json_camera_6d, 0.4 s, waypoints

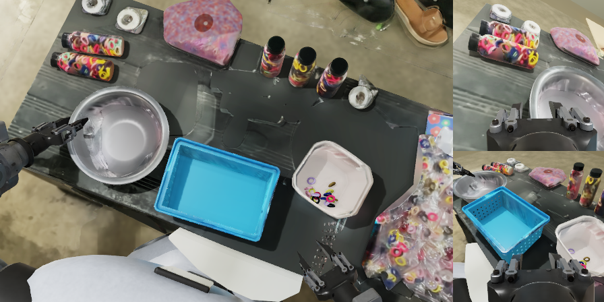R 174 207 1035, -37 -48 80, 87 -48 12, 46. L -372 -79 1235, 48 -45 75, 87 12 -48, 45. Camera 1260, 0 -22 -98
{"right": {"position": [0.174, 0.207, 1.035], "rotation": [-0.330, -0.733, -0.594, 0.868, -0.484, 0.115], "gripper": 0.046}, "left": {"position": [-0.372, -0.079, 1.235], "rotation": [-0.124, -0.886, -0.447, 0.867, 0.122, -0.483], "gripper": 0.045}}

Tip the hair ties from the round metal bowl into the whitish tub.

{"right": {"position": [0.174, 0.207, 1.035], "rotation": [-0.330, -0.734, -0.594, 0.868, -0.484, 0.116], "gripper": 0.046}, "left": {"position": [-0.409, -0.088, 1.164], "rotation": [-0.120, -0.885, -0.450, 0.868, 0.126, -0.480], "gripper": 0.046}}
